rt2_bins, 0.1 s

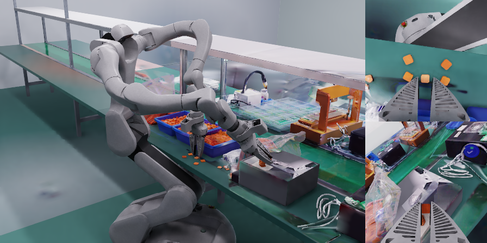R 751 -178 171, 55 45 -70, 26 -89 -37, 21. L 359 75 27, 1 3 -100, -89 46 0, 32. Camera 908 -1672 869, -32 88 -34, 94 34 0

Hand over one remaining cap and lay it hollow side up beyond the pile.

0 142 122 120 105 121 131 215 128 128 128 128 128 128 185
